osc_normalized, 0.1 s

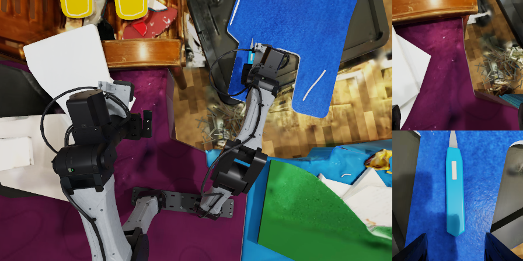R 508 -210 73, 48 1 -87, 1 -100 0, 48. L 282 138 317, 48 1 -88, 1 -100 -1, 98. Camera 215 -71 916, 7 5 -100, 11 -99 -5

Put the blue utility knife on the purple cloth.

[0.042, -0.001, -0.061, 0.000, 0.000, 0.000, 0.03, 0.000, 0.000, 0.000, 0.000, 0.000, 0.000, -1.00]
